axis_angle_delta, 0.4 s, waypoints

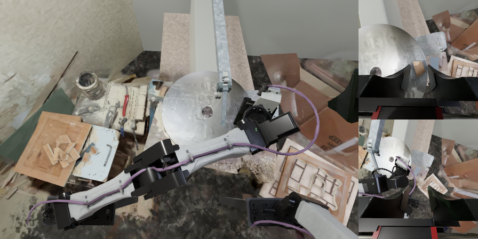R 246 -343 720, 64 17 -75, 26 -97 0, 54. L 314 -231 440, 79 -18 -59, -25 -97 -4, 50. Camera 61 16 1135, 31 -1 -95, 1 -100 1

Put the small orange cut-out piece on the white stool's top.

right position: 0.0 0.0 0.0
left position: -0.1 -0.2 -0.3; rotation: -0.90 0.25 -0.35 0.8; gripper: 5.1
